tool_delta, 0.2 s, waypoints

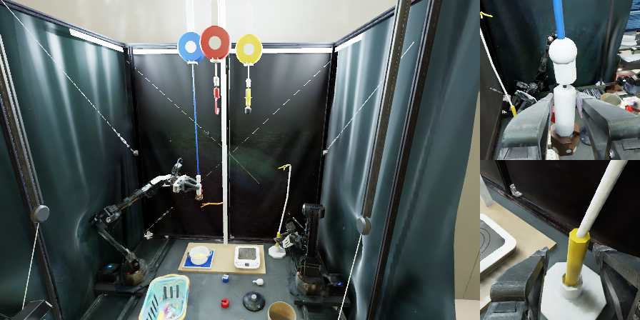R 253 907 1300, -65 26 72, 75 1 67, 49. L -216 484 1137, 98 4 -19, -19 0 -98, 21. Camera 1026, 0 28 96, 100 -1 0

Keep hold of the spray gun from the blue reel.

R500500481500500500501 L480492518493500500479
